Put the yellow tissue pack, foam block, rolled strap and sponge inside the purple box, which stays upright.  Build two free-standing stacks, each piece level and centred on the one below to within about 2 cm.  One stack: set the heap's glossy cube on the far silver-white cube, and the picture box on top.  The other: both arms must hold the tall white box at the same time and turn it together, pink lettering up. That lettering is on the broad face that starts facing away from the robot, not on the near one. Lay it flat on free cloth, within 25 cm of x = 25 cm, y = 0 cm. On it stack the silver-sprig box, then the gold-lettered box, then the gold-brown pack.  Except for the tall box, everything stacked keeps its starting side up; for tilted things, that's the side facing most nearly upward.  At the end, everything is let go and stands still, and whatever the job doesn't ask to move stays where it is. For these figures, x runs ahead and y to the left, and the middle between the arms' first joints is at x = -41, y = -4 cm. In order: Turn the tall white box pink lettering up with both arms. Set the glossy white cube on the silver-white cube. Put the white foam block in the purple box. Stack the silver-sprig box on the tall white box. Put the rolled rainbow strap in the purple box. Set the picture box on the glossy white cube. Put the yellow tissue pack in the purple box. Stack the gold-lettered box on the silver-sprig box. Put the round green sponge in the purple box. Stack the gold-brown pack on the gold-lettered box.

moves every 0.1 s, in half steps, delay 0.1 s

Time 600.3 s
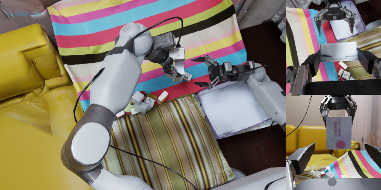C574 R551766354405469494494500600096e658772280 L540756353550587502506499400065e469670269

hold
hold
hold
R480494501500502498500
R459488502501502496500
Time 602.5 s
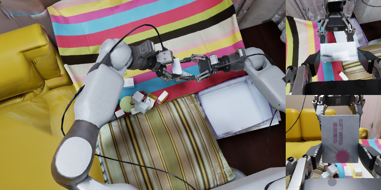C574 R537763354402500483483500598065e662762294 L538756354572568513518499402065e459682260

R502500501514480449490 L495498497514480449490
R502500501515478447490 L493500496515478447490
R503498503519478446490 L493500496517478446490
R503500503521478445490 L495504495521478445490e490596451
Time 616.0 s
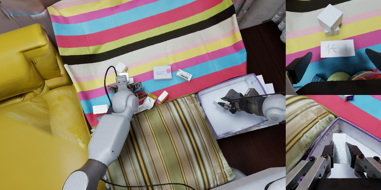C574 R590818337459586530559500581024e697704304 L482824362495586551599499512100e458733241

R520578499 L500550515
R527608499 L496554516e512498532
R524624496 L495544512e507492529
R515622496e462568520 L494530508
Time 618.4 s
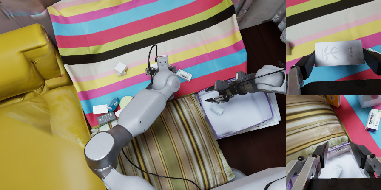C574 R572813343441581500508506599047e689705312 L524817378498587549600499506083e472727269

R445452537503480503500e458500531 L497502503e497474511
R462462530503488503500e474502519 L497498503
R483482513
R493496506
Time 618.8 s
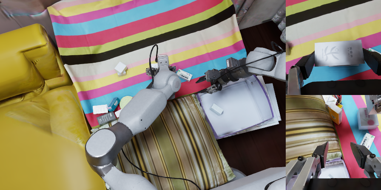C574 R562805349440579492494505600047e681704319 L523817378497587549600499507083e472725271

R497498503 L502498501
R496498501 L502498501
R496498501
R496498501
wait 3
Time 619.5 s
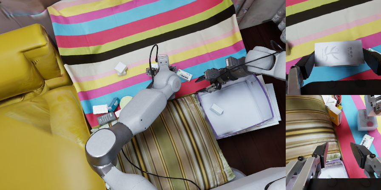C574 R562804349439579492493505600047e680704319 L524817378497587549600499507083e473725271

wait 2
L511512503
L522524507
L519540503
L508548500
L497542497
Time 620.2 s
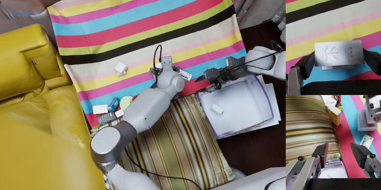C574 R562804350439579492493505600047e680704319 L528822379498587550600499506083e476727273

L497534497
L496518499500500502519e503494505
L495510497500500502519e500488506
L496502499500500502515
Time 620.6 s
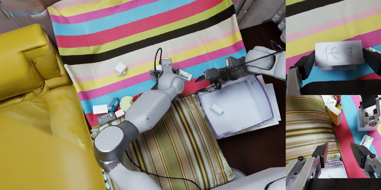C574 R562804350439579492493505600047e680704319 L528827379497587550600499506096e477728274

L498502499500500500505
L500504498
L498504499
L496488493
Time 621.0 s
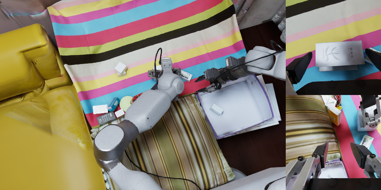C574 R562804350439579492493505600047e680704319 L528827379498586550600499506100e477727274

L497470488
L490442478499504502500e468462488
L484424471499506504500e458452480
R477506498 L443430448500510508500
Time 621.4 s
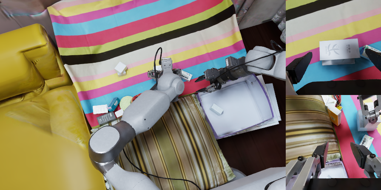C574 R562804350439579492493505600047e679705320 L527819376497587550600500505100e472723271

R453510495 L419448426501514510500
R416520488498492500506 L394470416499512511500
R392526490499490502506 L398480415498514509500
R376528491500488502508 L392486416498512509500
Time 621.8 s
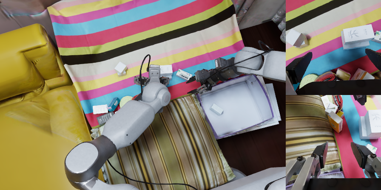C574 R549806348439579490490505599050e670708324 L510809362496586550600506496100e459713257

R376532493500486502505e390554530 L389492415498510509500
R372530494499486502506e384558522 L392494416500510508500
R373532495499490502500 L389494415498510509500
R384530499500490502500 L397492419498508507500e475456401
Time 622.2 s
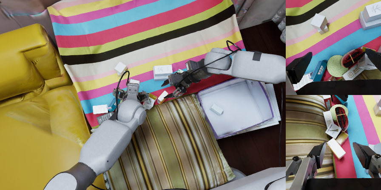C574 R522812345439577483480505598057e647717330 L488807346496586551598512488100e448705236

R394528498500492502500 L403490428500504506500e482460407
R425524505 L426490445500502506500
R447518501500498500500 L448494458
R479510505e475520492 L478496479
